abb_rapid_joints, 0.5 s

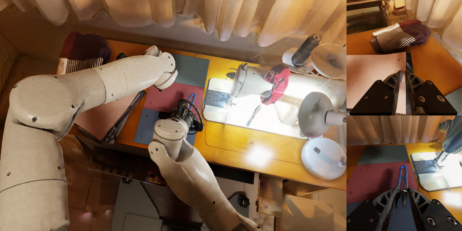R joints -77 -100 48 -89 46 34 -77, 460 32 32, 69 -17 -70, -23 -97 1, 26. L joints 1 -68 31 -66 -159 -29 76, 553 264 60, 30 57 -76, 89 -45 0, 8. Camera 117 32 800, 39 5 -92, 11 -99 -1
T_ROB_R: MoveAbsJ [-76.6,-100.2,47.6,-89.0,45.5,34.2,-77.4], vmax, fine, tool0;
T_ROB_R: g_MoveTo 26.3;
T_ROB_L: MoveAbsJ [0.6,-68.3,31.0,-66.3,-159.3,-28.8,75.8], vmax, fine, tool0;
T_ROB_L: g_MoveTo 8.3;

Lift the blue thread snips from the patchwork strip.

T_ROB_R: MoveAbsJ [-77.7,-99.8,48.3,-90.9,45.0,35.8,-76.2], vmax, fine, tool0;
T_ROB_R: g_MoveTo 0.0;
T_ROB_L: MoveAbsJ [0.4,-69.0,30.8,-65.4,-159.5,-28.1,76.2], vmax, fine, tool0;
T_ROB_L: g_MoveTo 0.0;
